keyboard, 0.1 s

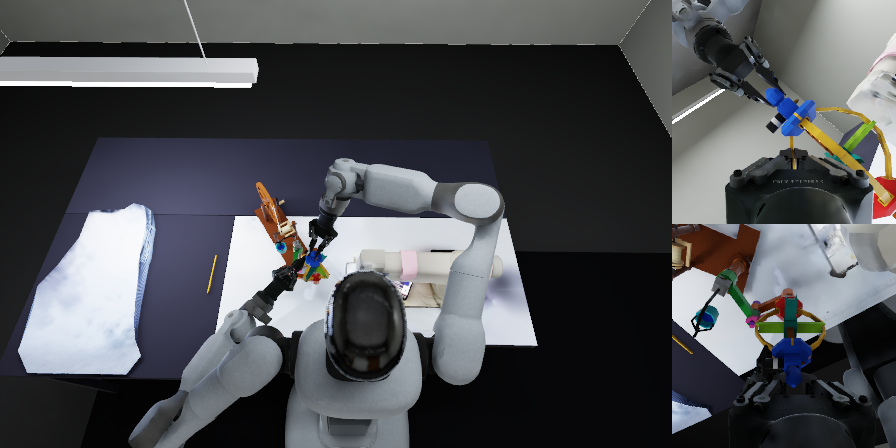R -74 1077 511, -31 88 -37, 81 3 -59, 19. L -108 1139 525, 68 -16 72, 55 75 -36, 4. Camera 1427, 0 87 50, 100 0 0

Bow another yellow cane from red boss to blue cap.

R> x19 L> z14
